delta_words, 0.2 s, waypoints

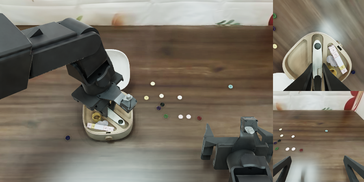R 210 705 334, -1 39 92, 100 0 1, 99. L -69 716 388, 18 97 -14, -64 0 -77, 19. Camera 770, 0 85 52, 100 0 0

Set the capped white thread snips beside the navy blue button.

R right 0 tipaway 0 L left 1 down 3 tipaway 0 close 7
